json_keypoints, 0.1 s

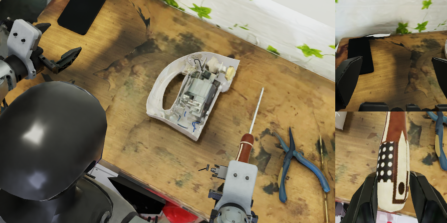R 189 -213 90, 61 11 -79, 20 -98 2, 30. L 289 223 158, 93 -22 -30, -23 -97 2, 82. Camera -34 -184 962, 33 17 -93, 46 -89 0
{"right": {"points": [115.6, -226.1, 183.8, 183.6, -188.3, 89.0, 193.9, -237.3, 90.1]}, "left": {"points": [177.1, 249.5, 193.7, 276.9, 173.0, 159.3, 300.1, 272.1, 156.9]}}

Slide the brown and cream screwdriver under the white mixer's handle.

{"right": {"points": [116.0, -224.3, 188.2, 188.2, -198.1, 95.4, 192.3, -217.7, 95.2]}, "left": {"points": [177.1, 249.5, 193.7, 276.9, 173.1, 159.3, 300.1, 272.2, 156.9]}}
